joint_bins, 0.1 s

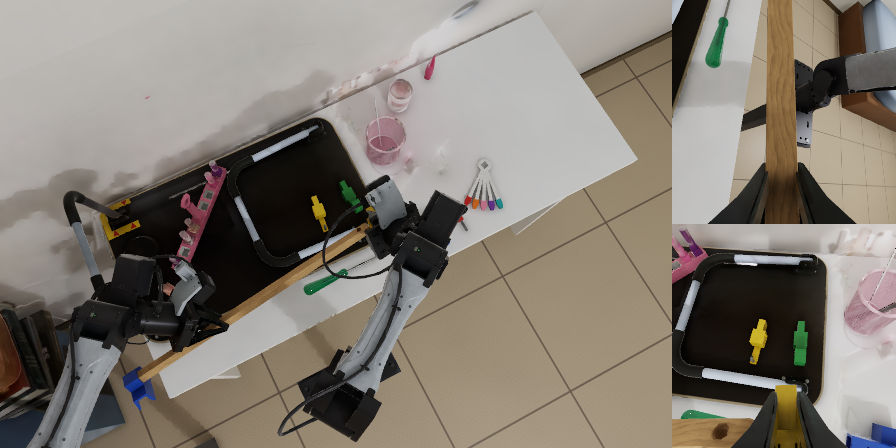R joints -56 75 72 -64 -40 -54, 245 -422 232, 70 10 -71, 12 -99 -3, 12. L joints -39 99 87 -64 52 23, 194 -78 211, -38 -70 -60, -79 -9 61, 16. Camera 15 -224 1249, 23 -12 -97, -45 -89 0

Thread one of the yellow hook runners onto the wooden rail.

128 127 127 128 128 128 0 128 128 128 128 128 128 0
